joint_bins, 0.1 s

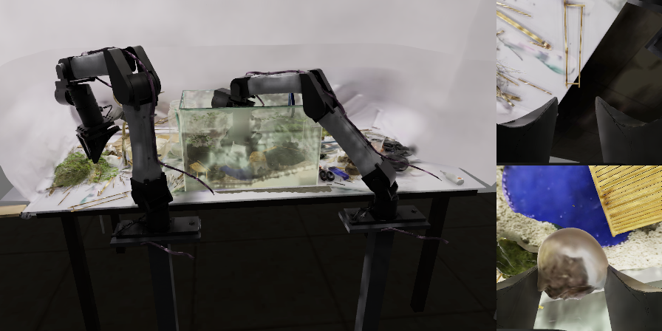R joints 52 137 128 -75 8 79, 287 81 70, 18 1 -98, -44 -89 -9, 61. L joints 47 91 81 -87 10 106, 171 498 148, 5 -21 -98, -85 -52 7, 42. Camera -911 157 578, 91 -9 -40, -10 -100 0

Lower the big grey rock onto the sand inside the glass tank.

128 128 125 131 128 128 60 128 128 128 128 128 128 124
